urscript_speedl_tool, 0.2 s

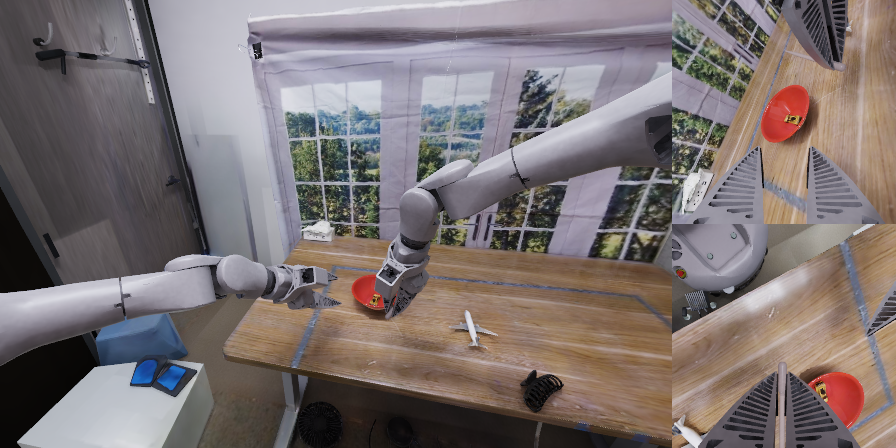R 139 496 543, -6 97 24, -74 -20 64, 9. L -10 485 608, 58 57 59, 11 66 -75, 59. Base. Camera 616, 0 42 91, 100 1 0

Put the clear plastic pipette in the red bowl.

speedl(in_tool([-0.195, 0.174, 0.054, -0.16, -0.42, -1.42]), a=5) # right
rq_move(255) # right
speedl(in_tool([0.000, 0.000, 0.000, 0.00, 0.00, 0.00]), a=5) # left
rq_move(125) # left
set_base([0.000, 0.000, 0.00])
